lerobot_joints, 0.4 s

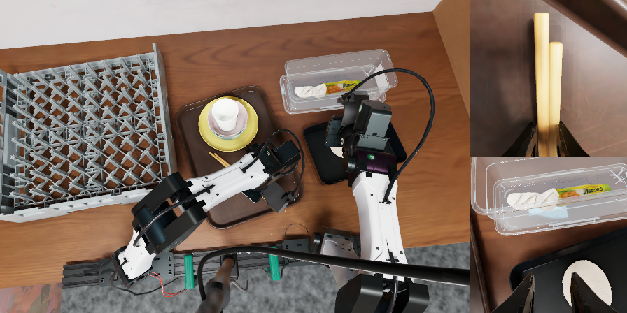R joints -14 64 44 -27 -6 -6, 313 -317 174, 69 -8 -72, -12 -99 -1, 25. L joints -62 123 88 -57 1 75, 190 -95 22, -2 2 -100, -70 72 3, 14. Camera 20 -27 906, 29 -2 -96, -10 -100 -1
{"right_j1.pos": -13.7, "right_j2.pos": 63.6, "right_j3.pos": 44.5, "right_j4.pos": -27.3, "right_j5.pos": -5.9, "right_j6.pos": -5.5, "right_grip.pos": 28, "left_j1.pos": -62.0, "left_j2.pos": 122.8, "left_j3.pos": 87.8, "left_j4.pos": -56.7, "left_j5.pos": 0.8, "left_j6.pos": 74.5, "left_grip.pos": 15}

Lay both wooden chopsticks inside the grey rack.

{"right_j1.pos": -13.7, "right_j2.pos": 63.6, "right_j3.pos": 44.5, "right_j4.pos": -27.3, "right_j5.pos": -5.9, "right_j6.pos": -5.5, "right_grip.pos": 28, "left_j1.pos": -61.3, "left_j2.pos": 109.3, "left_j3.pos": 91.8, "left_j4.pos": -70.6, "left_j5.pos": 1.5, "left_j6.pos": 72.4, "left_grip.pos": 12}
